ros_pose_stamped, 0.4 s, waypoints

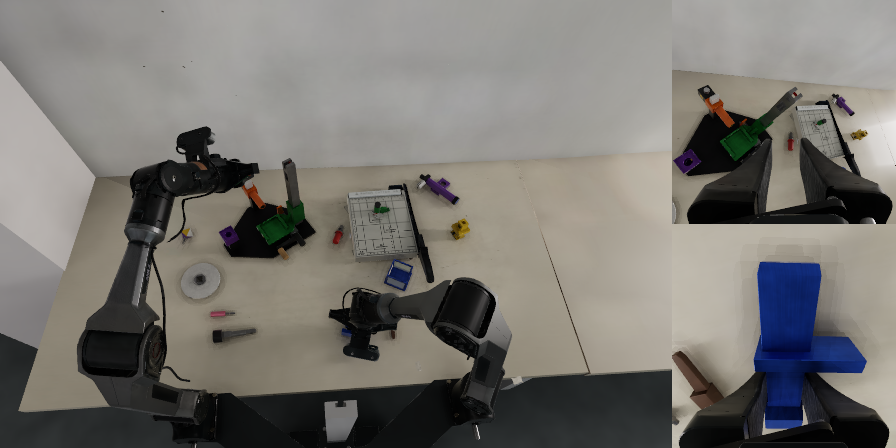R 188 -82 -16, 18 -5 -98, 26 97 0, 26. L 415 167 334, 59 -43 -68, -17 -89 42, 22. Camera -130 5 992, 53 -3 -85, -6 -100 0
right_pose: {position: {x: 0.1881, y: -0.0824, z: -0.0160}, orientation: {x: 0.131, y: 0.987, z: -0.014, w: 0.093}}
right_gripper: {position: 0.0259}
left_pose: {position: {x: 0.4146, y: 0.1667, z: 0.3338}, orientation: {x: 0.916, y: -0.011, z: 0.327, w: 0.233}}
left_gripper: {position: 0.0219}

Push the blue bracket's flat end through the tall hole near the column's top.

right_pose: {position: {x: 0.2030, y: -0.0505, z: 0.0177}, orientation: {x: 0.241, y: 0.965, z: 0.047, w: 0.095}}
right_gripper: {position: 0.0000}
left_pose: {position: {x: 0.4144, y: 0.1671, z: 0.3340}, orientation: {x: 0.916, y: -0.007, z: 0.327, w: 0.234}}
left_gripper: {position: 0.0227}
